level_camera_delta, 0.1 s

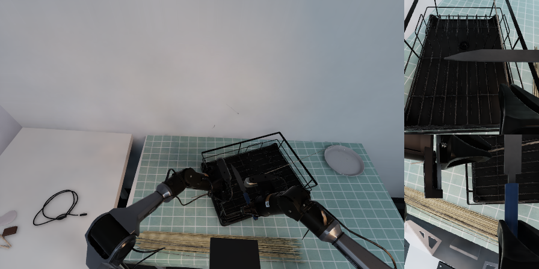R 170 708 258, -28 93 25, 94 21 25, 15. L 103 741 353, 73 66 20, 27 -1 -96, 3. Camera 925, 0 77 63, 100 0 0

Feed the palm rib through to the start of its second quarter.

R499502499500500500485 L500500499500500500497
